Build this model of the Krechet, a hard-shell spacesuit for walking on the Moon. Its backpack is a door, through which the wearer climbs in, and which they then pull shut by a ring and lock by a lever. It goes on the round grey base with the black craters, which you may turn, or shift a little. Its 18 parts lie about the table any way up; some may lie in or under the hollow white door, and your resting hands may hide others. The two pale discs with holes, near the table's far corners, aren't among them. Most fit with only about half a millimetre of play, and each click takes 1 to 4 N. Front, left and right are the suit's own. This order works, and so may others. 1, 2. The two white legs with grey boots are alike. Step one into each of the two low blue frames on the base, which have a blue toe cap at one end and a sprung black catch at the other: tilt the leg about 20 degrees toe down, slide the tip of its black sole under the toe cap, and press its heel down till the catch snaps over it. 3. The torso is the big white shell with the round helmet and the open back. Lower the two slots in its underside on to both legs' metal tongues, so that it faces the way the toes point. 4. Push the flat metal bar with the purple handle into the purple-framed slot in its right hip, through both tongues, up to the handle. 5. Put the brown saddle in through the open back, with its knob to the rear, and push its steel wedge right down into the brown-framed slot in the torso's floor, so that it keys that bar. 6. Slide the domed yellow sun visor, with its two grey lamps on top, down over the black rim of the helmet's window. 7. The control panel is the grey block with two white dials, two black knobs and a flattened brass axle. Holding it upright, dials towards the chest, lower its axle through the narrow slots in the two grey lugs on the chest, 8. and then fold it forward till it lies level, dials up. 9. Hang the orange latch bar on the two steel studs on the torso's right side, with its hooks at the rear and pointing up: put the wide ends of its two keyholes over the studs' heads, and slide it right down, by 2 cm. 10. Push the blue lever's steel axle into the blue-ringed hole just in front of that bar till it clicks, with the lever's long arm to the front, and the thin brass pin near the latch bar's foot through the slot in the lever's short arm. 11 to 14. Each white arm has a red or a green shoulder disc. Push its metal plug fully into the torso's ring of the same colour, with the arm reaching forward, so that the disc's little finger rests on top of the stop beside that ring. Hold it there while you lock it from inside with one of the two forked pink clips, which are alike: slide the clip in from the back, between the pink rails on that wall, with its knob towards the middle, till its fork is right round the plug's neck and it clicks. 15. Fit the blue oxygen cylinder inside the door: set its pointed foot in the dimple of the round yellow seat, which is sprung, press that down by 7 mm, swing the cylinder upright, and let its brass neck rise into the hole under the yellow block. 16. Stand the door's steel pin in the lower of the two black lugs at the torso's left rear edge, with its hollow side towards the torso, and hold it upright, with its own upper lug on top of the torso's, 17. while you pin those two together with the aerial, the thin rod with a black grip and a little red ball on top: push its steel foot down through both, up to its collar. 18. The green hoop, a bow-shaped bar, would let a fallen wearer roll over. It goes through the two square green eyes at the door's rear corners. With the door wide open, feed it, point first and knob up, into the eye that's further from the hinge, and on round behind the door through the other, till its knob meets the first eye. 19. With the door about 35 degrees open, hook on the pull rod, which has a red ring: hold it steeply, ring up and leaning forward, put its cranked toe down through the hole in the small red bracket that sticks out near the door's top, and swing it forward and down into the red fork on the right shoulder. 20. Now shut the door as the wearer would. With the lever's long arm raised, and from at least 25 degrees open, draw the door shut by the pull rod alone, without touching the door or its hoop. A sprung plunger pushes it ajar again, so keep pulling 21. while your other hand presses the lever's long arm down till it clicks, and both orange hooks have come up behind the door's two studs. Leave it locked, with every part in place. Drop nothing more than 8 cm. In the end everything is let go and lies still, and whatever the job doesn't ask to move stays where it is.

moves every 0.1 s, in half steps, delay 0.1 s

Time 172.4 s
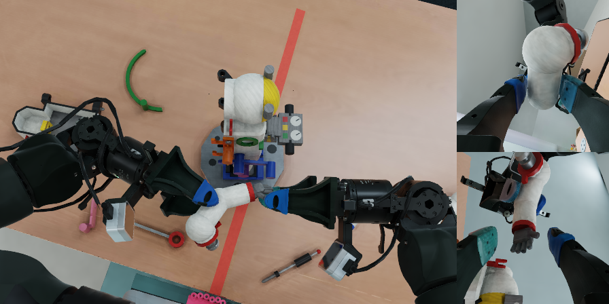C572 R509655287400492502507404472045e565644235 L497653283583478449511597477028e415645277

R452496500
R455498495
R469498493
R477498492
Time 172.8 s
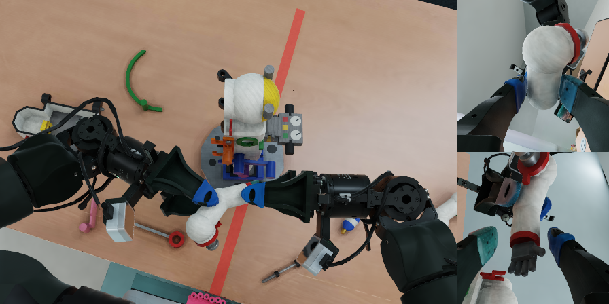C572 R502654288400492502507404472045e564645236 L497653283583478449511597477028e415645277

R488500493498498501460
R494500493499498502460
R496502493498498501468
R496504495498498501475
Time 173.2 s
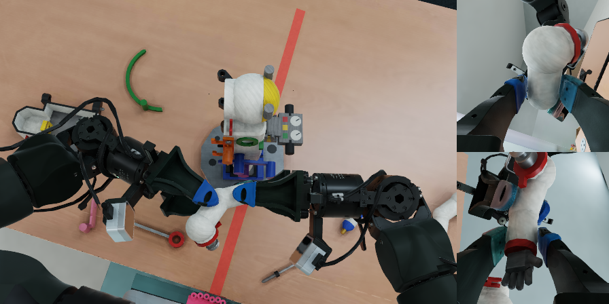C572 R500653288400492502507404472025e564646236 L497653283583478449511597477028e415645277

R496502495498498501475
R496502495498498501475
R496502495
R496502495
R498502494
R499502496
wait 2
L501502502500500500514
L501502502500500500514
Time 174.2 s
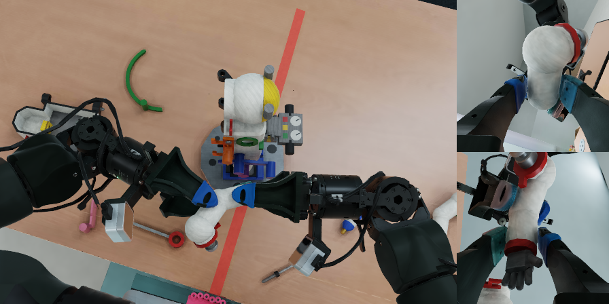C572 R500654288400491502508404472025e564646236 L497653283583479448510597477029e415645277

L472508519500500500512
R504496505 L443514533
R504496505 L444532571497486511500
R501498504 L456542598496472522500
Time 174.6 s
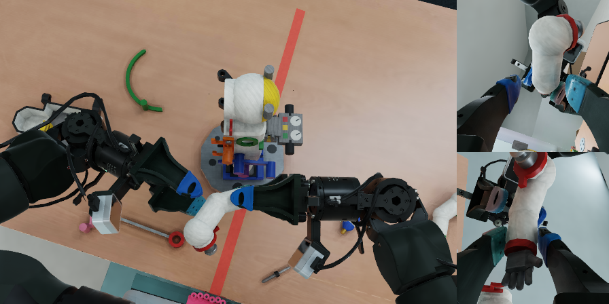C572 R500654287400491501508404473025e564645236 L491654287583478449511597476041e415644277

R508448527499506502490 L465550621494460529500
R512398549495510504490 L464554633493454533500
R517378580487516500490 L466556639492452536500
R519394594477520494490 L466556639491452534500
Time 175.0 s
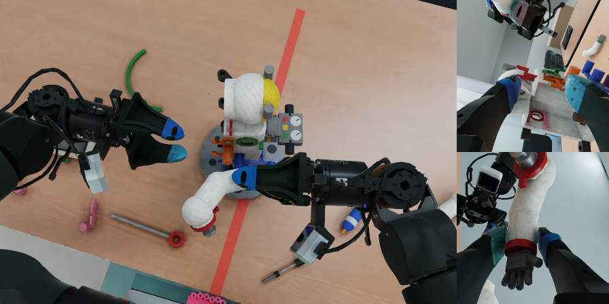C572 R500643293401490505509403479025e565643239 L484664311597495475498596474041e415642280

R526430615466530491490 L475542607493464525500
R532458630461534488490 L481530577493476519500
R539496634459538487490 L492516536496488509500
R546516635460540485490 L497506511
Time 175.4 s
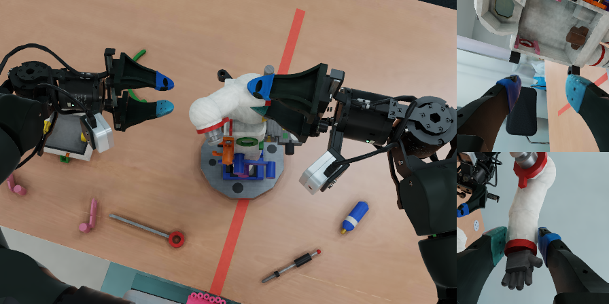C572 R506631316404501527500400503025e565637250 L479671331599510498490594469041e419642284

R553548624459540483490 L499504496
R557562617463540482490 L500504494
R557588596467538480490 L498504494e498492507
R556604577472534481490 L498502494e498490507
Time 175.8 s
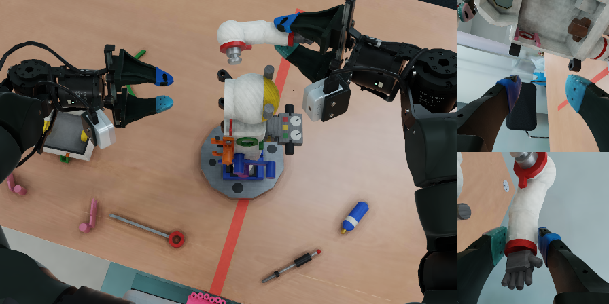C572 R516641340415522548493405531025e561633261 L479672332599510500490594468041e420641285

R541624542477524484490 L498502499
R528634517480516487490
R512608497486506494490
R502588485489502497490
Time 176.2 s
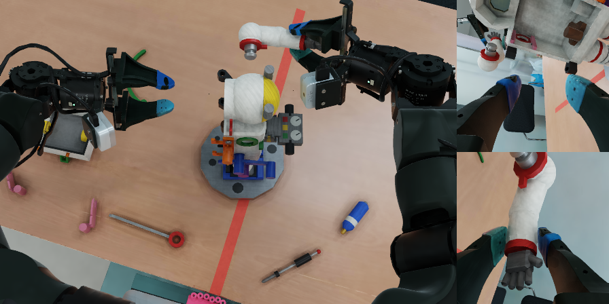C572 R523666347426539555489412547025e554634266 L480672331599511499489594468041e419641285

R499542490
R499514496
hold
hold
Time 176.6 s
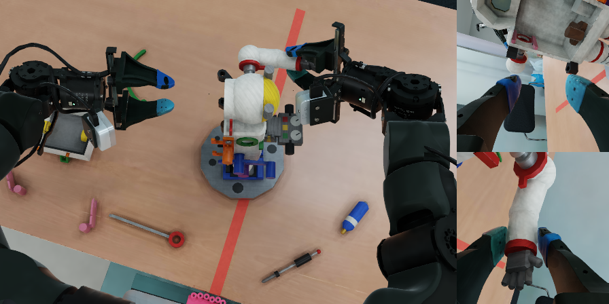C572 R523672346426540555490413549025e552636267 L480672331599511499489594468041e419641285

hold
R499500496
R500500492
R501500489
R507504488
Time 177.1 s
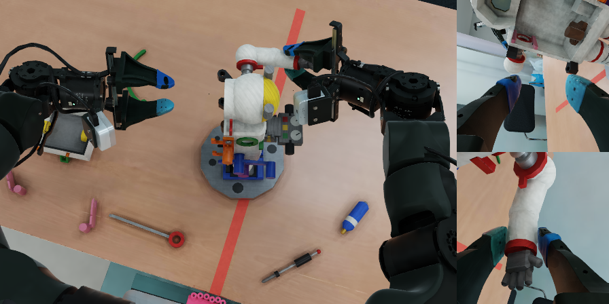C572 R522671345426539554488413547025e553636266 L479672331599511499489594468041e419640286

R506502492
R503500497
hold
hold
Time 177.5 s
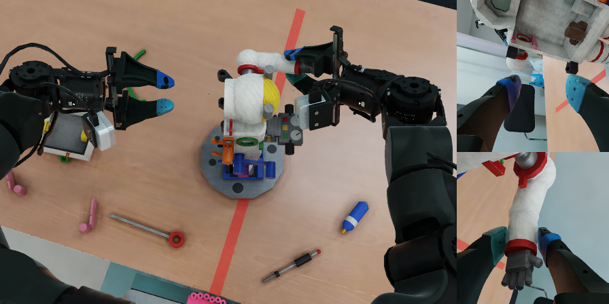C572 R522671344426540554488413548025e554637264 L479672331599511499489594468041e419640286

R504500501
R504500501
R504500499
R504502499
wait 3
R498498499
R499500496499500502490
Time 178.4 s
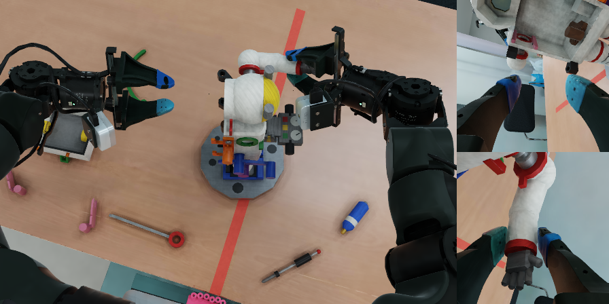C572 R522671344426540555489413548025e554637264 L479672331599511499489594468041e419640286

R501500496
R503502495
R500500494
R498500494
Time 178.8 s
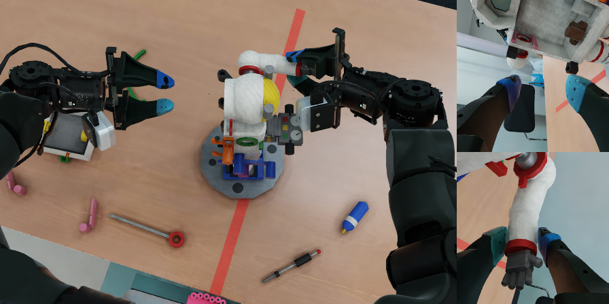C572 R522672343426539554489413549025e555637263 L479672331599511499489594468041e419640286

R500500492
R501500489
R500500485
R500498485
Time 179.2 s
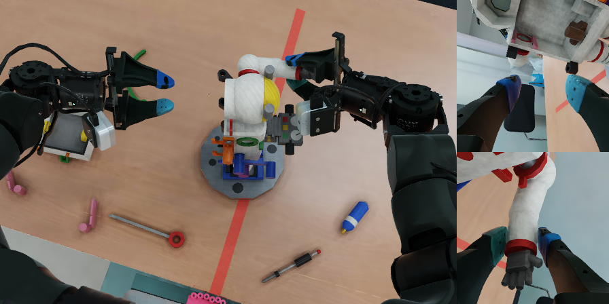C572 R522672341426539554490413549025e556638261 L479672331599511499489594468041e419640286

R500500487
R501500489
R497502490
R496502493498498499490
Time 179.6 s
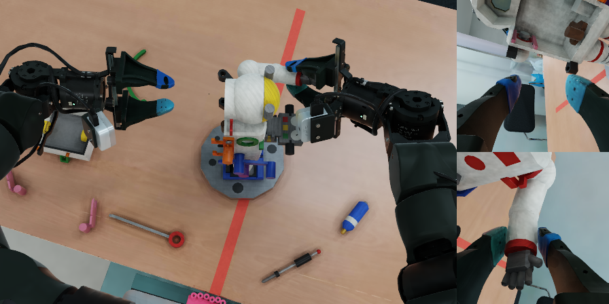C572 R522672339426539554490413549025e558639259 L479672331599511499489594468041e419640286

R496504493
R496504493498496499490
R496504493
R496502495
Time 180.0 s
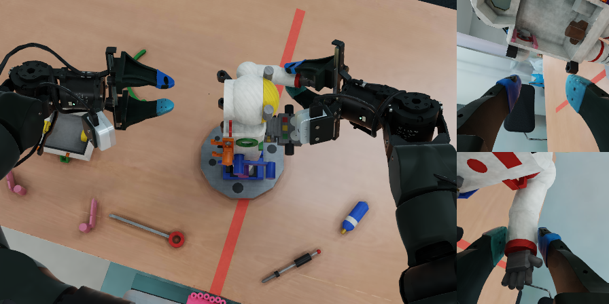C572 R522672338426539554490414549025e558639258 L479672331599511499489594468041e419640286

R499502496
R499502496
R499502496
R499502496
R499502496
R499504496
R498504499
R498502499
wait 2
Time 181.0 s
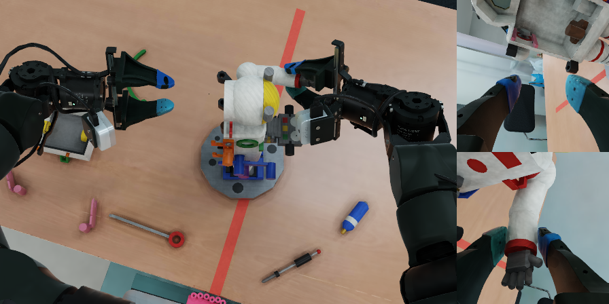C572 R522671338425540553489414549025e558639258 L479672331599511499489594468041e418641284

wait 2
L472504491487474485495
L445508483476446469495
L424536462467434464500
L429546456465432460500
L429552458465432460500
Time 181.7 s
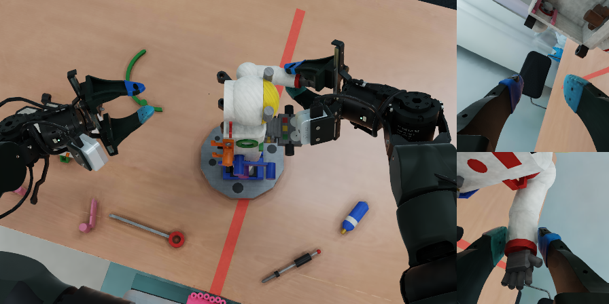C572 R522671338425540553489414549025e558639258 L468674330593491537525587457037e411643272

L426554461465430460500
L431554462465430458500
L432556460465430458500
L429556463467428458500e533538407
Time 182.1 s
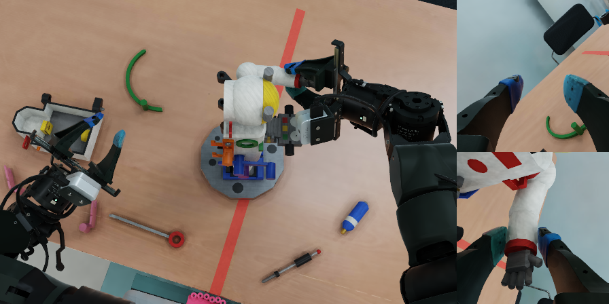C572 R522671338425540553489414549025e558639258 L453684324558482579569563464037e410648256

L427556463467428458500e543536406
L421556465468426455500
L421556465469426457500
L427558463469426459500
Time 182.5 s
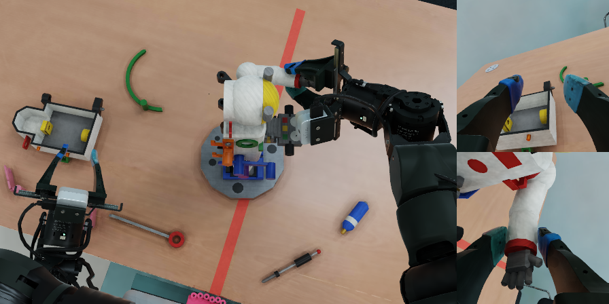C572 R522671338425540553489414549025e558639258 L435696316500496600596529501037e418654240

L429558463469426459500
L427560463469426457500e556516456
L427560463469428457500e559516466
L424564462471424458500
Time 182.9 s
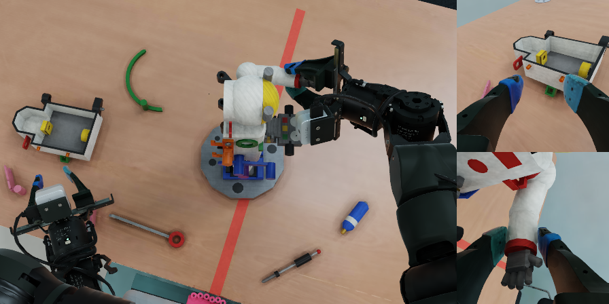C572 R522671338425540553489414549025e558639258 L422708310458522588591509541037e426657233

L424566462472424460500
L450552479481448472500
L469540488489470484500
L489526491493486492500
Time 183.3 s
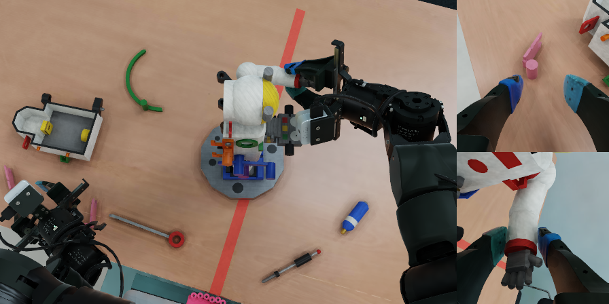C572 R522671338425540553489414549025e558639258 L409720304434548558566500575037e433660234

L498512494497494497500
L501504496
L503504495
L503502495
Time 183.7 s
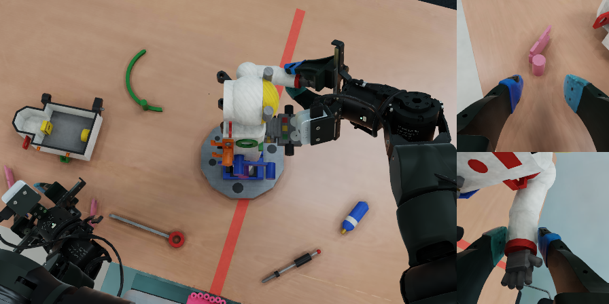C572 R522671338425540553489414549025e558639258 L409721304433549556564500577037e434661235

L503502495
hold
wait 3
L486510508
L470522517500502500500
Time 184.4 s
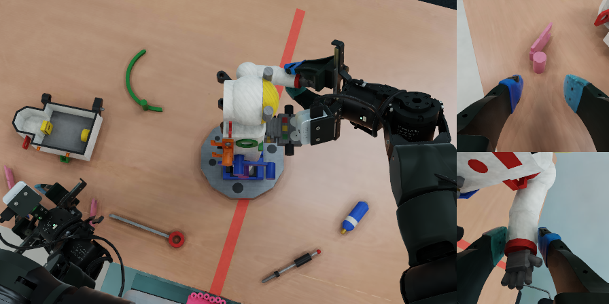C572 R522671338425540553489414549025e558639258 L409722303433550555564500577037e434661236

L466522525
L464516525
L477512519
L483506513
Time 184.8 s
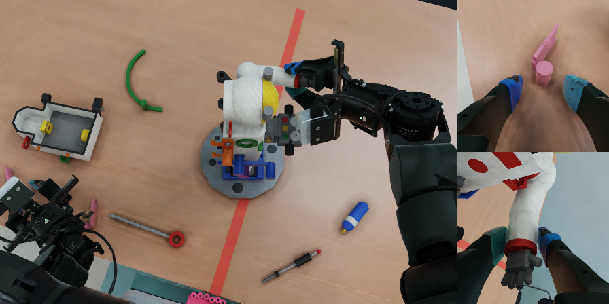C572 R522671338425540553489414549025e558639258 L403726307434550556564500577037e433662240

L492502509500500500464
L493500506500500500464
L495498506500500500478e506502500
L495498504500500500488e506502498
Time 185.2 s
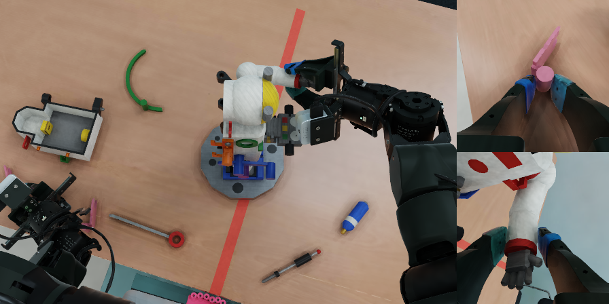C572 R522671338425540553489414549025e558639258 L402726308433550555564501577013e433662242

L499498502502500499488
L502500501502500499488
hold
hold
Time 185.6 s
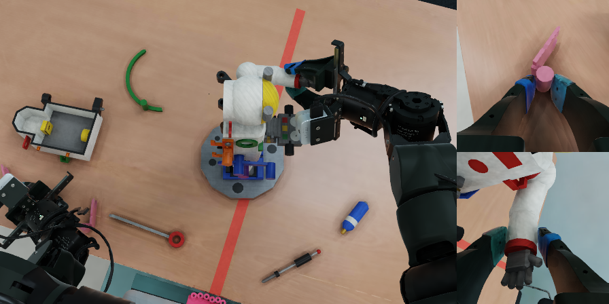C572 R522671338425540553489414549025e558639258 L401726308433550555564500577013e434663242

hold
hold
hold
hold
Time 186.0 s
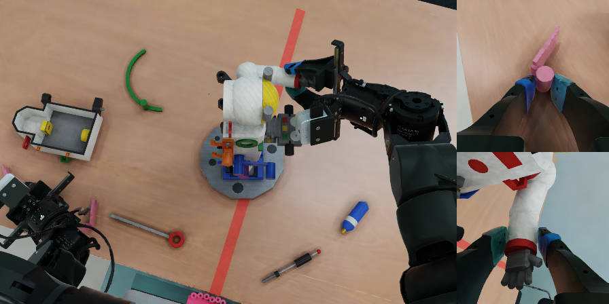C572 R522671338425540553489414549025e558639258 L402726308433550555564500577013e433662241

hold
L505464503500504500490
L509428504500506500490
L551400518502538501490
L595394533502568501490
L624402532502584499490e433446457
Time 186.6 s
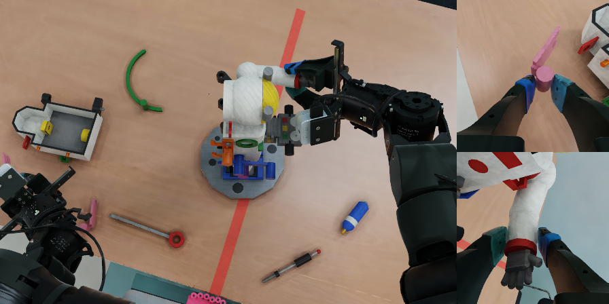C572 R522671338425540553489414549025e558639258 L408713311443550565575500566013e427658235

L630408531502588499490e439448478
L631414528499586498490
L632414530500588500490
L637416533502590499490
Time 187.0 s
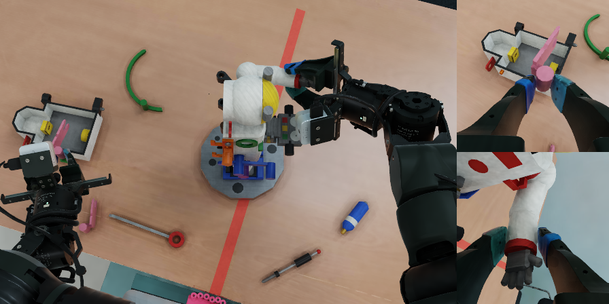C572 R522671338425540553489414549025e558639258 L437693319497550587600500503013e412647234

L636418529502590501490e453466566
L636420531504592501490e469478580
L635418533504590501490
L630424537504590501490
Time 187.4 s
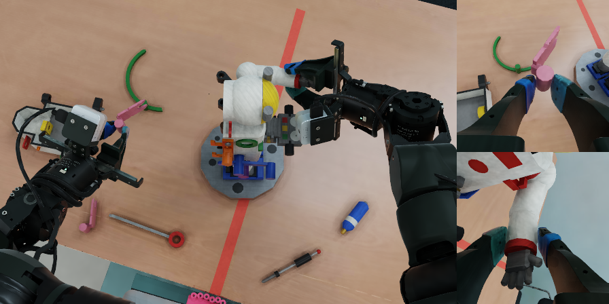C572 R522671338425540553489414549025e558639258 L465678324551550570581499442013e405642249

L629432535504590501490
L580464531504556501490
L544486523506528498490
L518506505500512500490
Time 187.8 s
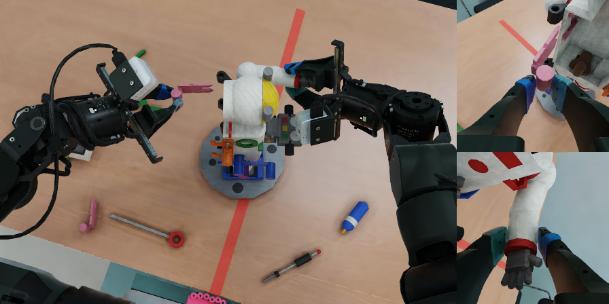C572 R522671338425540553489414549025e558639258 L482670329575548545551501414013e408644265

L504504501
hold
hold
hold
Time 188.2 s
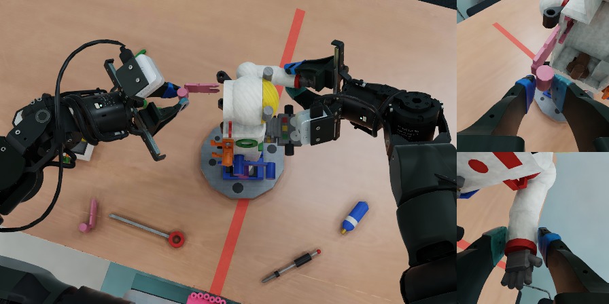C572 R522671338425540553489414549025e558639258 L484670329577548542548501412013e409645267

L503504497
L507504496
L512502497
L513500496501500502490
L508500498
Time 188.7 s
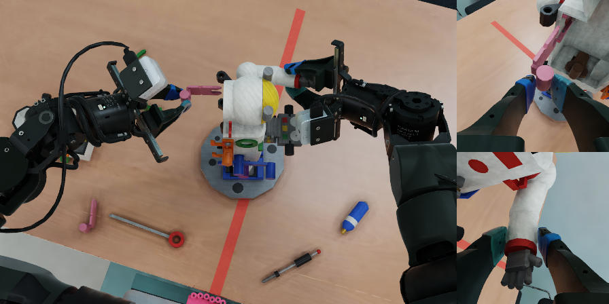C572 R522671338425540553489414549025e558639258 L485671329576549542548501412013e410645267

L506498498
hold
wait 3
L504500499
L504500499
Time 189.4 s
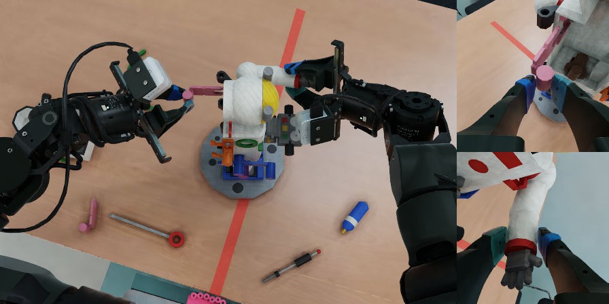C572 R522671338425540553489414549025e558639258 L485671329576550542548502412013e410646267

L506498498
L506498500
L506498500
L506500500
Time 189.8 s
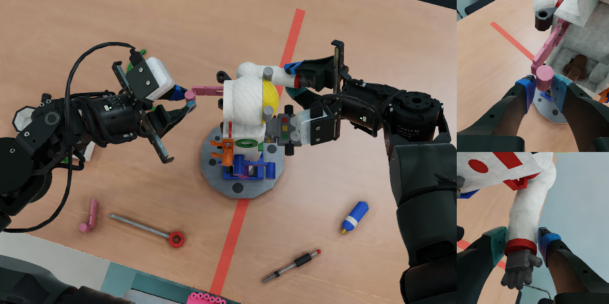C572 R522671338425540553489414549025e558639258 L486671328576549542548502412013e411646268

L506500498
L506500498
L504500501
L506500500
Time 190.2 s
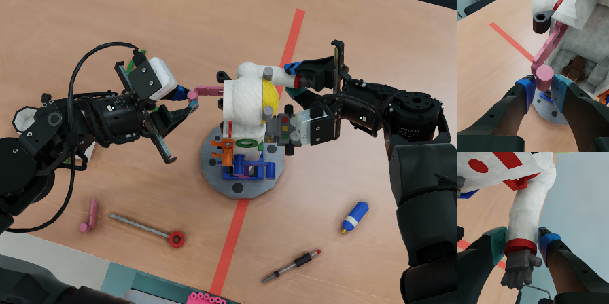C572 R522671338425540553489414549025e558639258 L487671328576549542547502412013e411646268

L506500500
L504500499
L502500499
hold
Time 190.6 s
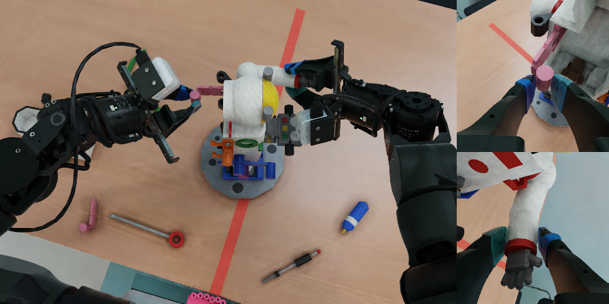C572 R522671338425540553489414549025e558639258 L488671328576549542548502412013e412647268

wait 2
L506502500
L511502501
L513500500
L513498500
L515500500
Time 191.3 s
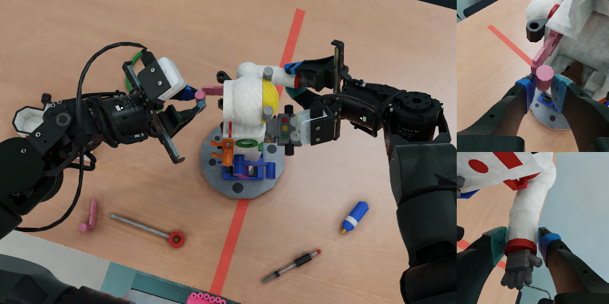C572 R522671338425540553489414549025e558639258 L490671328576549542548502412013e414648269

L515504500
L515502500
L513502500
L513502500
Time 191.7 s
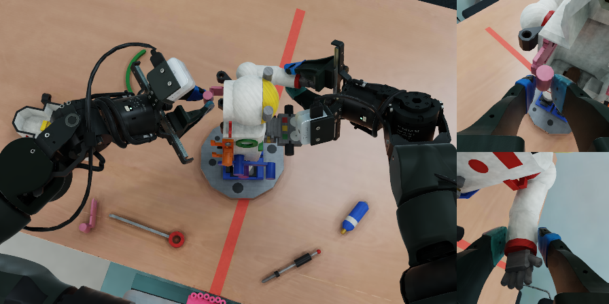C572 R522671338425540553489414549025e558639258 L493671328576549542547502412013e415649270

L513502500
L512502499
L512502499
L510502499
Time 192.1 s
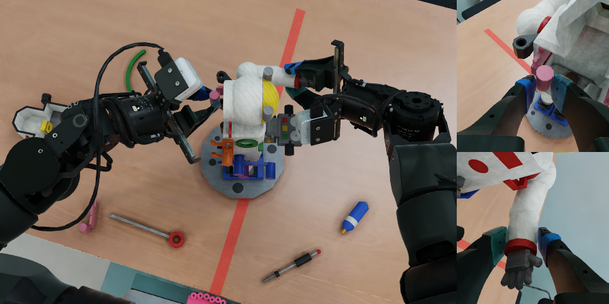C572 R522671338425540553489414549025e558639258 L495671328576549542548502412013e417650270

L510500499
L508498498
L507498496499502498490
L508496493
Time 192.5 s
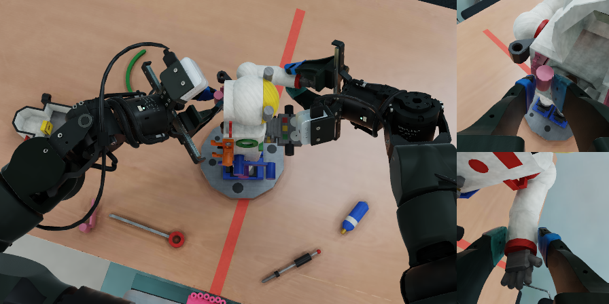C572 R522671338425540553489414549025e558639258 L497671328576550542548502412013e418651271

L508496493499504496490
L510494493498504494490
L512492490498506494490
L512492490500506494490
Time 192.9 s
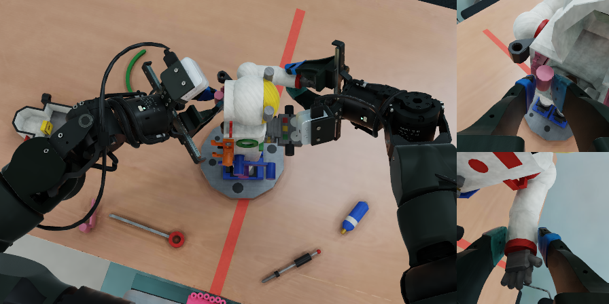C572 R522671338425540553489414549025e559639258 L497671328576550542548502412013e418651271

L512494492500504494490
L512494492500504494490
L512494492498504494490
L510494493498504494490
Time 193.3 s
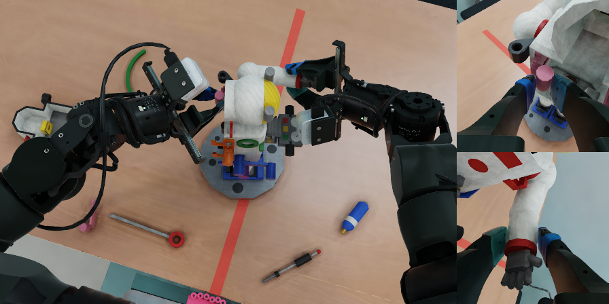C572 R522671338425540553489414549025e559639258 L497671328576549542547502412013e419651271

L510494491499504496490
L510494491
L510494491
L508494493
R498500501500500500514 L505498496499502498514
R500500500500500500514 L502500499500500500514
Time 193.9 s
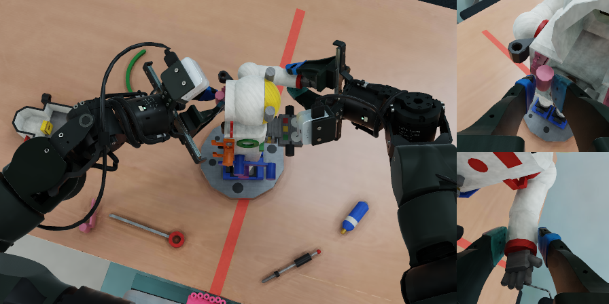C572 R522672338426540553489414549026e559639257 L498670328577549541547501412015e418651271

R501486475500500500512 L470492498500500500511
R505460459 L432488501
R519462444495500506500 L412510490497494511510
R528468446490498509500 L408538479492490521510
